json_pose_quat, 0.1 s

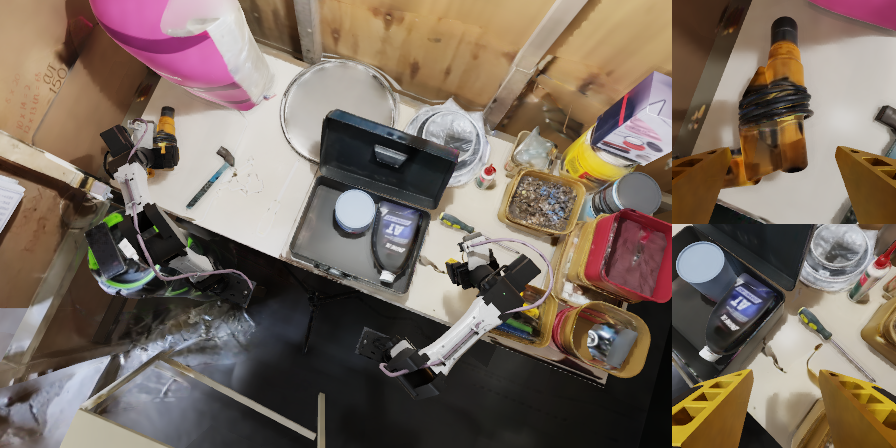R 298 -333 232, 43 39 -81, 67 -74 0, 57. L 283 589 102, 45 18 -87, 36 -93 -1, 94. Camera 57 -75 1419, 17 7 -98, 37 -93 0
{"right": {"position": [0.298, -0.333, 0.232], "rotation": [0.112, -0.889, -0.341, -0.286], "gripper": 0.057}, "left": {"position": [0.283, 0.589, 0.102], "rotation": [0.052, -0.952, -0.174, -0.247], "gripper": 0.094}}

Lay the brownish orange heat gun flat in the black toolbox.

{"right": {"rotation": [0.112, -0.889, -0.340, -0.286], "gripper": 0.058}, "left": {"position": [0.288, 0.601, 0.093], "rotation": [0.042, -0.954, -0.177, -0.237]}}
